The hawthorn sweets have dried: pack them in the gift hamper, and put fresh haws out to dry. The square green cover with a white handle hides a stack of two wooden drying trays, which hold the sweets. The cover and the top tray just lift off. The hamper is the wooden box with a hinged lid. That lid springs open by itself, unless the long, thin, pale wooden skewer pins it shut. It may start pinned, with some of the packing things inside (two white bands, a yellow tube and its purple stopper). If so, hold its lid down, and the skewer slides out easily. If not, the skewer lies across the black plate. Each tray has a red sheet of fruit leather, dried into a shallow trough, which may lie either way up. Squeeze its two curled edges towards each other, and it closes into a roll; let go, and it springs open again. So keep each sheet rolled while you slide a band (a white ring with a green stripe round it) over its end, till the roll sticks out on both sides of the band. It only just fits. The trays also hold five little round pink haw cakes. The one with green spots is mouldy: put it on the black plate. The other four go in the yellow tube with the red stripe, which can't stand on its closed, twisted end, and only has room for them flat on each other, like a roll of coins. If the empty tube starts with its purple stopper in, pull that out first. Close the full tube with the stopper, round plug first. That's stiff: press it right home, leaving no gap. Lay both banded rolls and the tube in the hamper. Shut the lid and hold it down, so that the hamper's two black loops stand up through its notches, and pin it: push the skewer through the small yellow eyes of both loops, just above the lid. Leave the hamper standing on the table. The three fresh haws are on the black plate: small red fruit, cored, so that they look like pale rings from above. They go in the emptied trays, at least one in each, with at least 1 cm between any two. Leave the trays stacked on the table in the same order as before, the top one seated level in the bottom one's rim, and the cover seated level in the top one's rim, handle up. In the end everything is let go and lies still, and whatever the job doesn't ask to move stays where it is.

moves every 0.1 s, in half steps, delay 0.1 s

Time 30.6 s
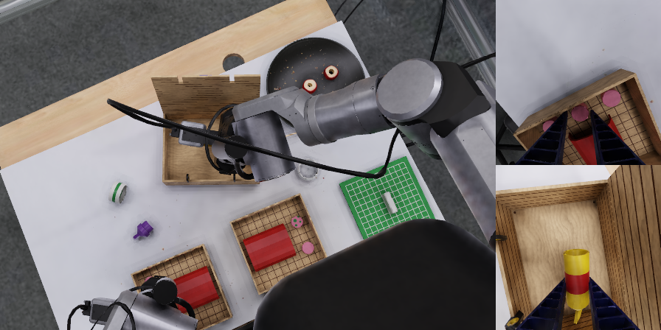C580 R490772307465592517514487598030e559661293 L458779226482598502508500600033e448683168

R497460492503498530490 L505502503498500499477
R500464487502498528490 L504500504500500500488
R500466482502498528490 L504500504501500498488
R498466481504500529490 L506500501501500498488
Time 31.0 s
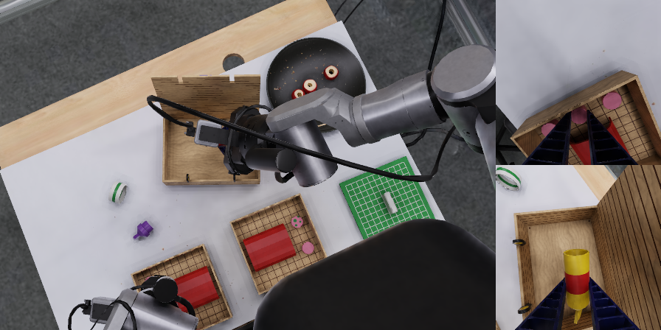C580 R489764307446582519514486598030e575662295 L458780226482598501508500600023e448684169

R502470483502500528490 L504500502
R502476474501500530490
R507482472502500528490 L504500502
R509484464502500528490 L504500502
